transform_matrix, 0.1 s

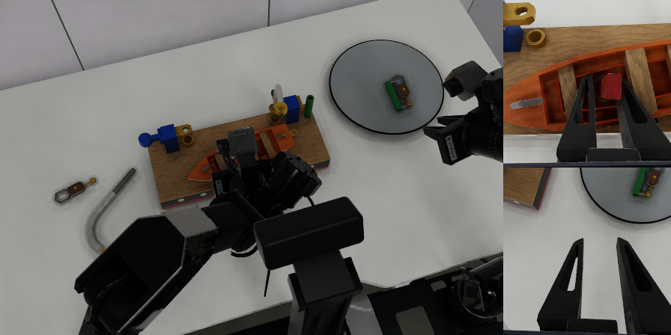R 231 -296 184, 67 17 -72, 25 -97 0, 28. L 323 3 73, 87 -1 -49, -1 -100 -1, 20. Camera -105 101 902, 43 -13 -89, -28 -96 0
right matrix: 0.696 0.247 0.674 0.231 0.174 -0.969 0.174 -0.296 0.696 -0.004 -0.718 0.184; gripper: 0.028
left matrix: 0.486 -0.010 0.874 0.323 -0.011 -1.000 -0.005 0.003 0.874 -0.007 -0.486 0.073; gripper: 0.020

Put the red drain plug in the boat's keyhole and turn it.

right matrix: 0.696 0.246 0.674 0.231 0.174 -0.969 0.174 -0.296 0.696 -0.004 -0.718 0.184; gripper: 0.029
left matrix: 0.471 0.000 0.882 0.314 0.008 -1.000 -0.004 0.003 0.882 0.009 -0.471 0.088; gripper: 0.021
